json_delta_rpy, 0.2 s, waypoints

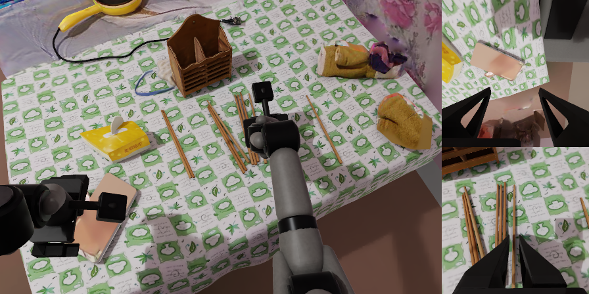R 590 -178 26, 58 8 -81, 14 -99 0, 17. L 311 186 164, 1 2 -100, -100 -1 -1, 89. Camera 116 -73 809, 47 -1 -88, -2 -100 0

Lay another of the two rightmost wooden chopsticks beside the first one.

{"right": {"position": {"x": 0.1, "y": 0.3, "z": -0.2}, "rotation": {"roll": 0.1, "pitch": 0.0, "yaw": 0.1}, "grip": 0.20}}
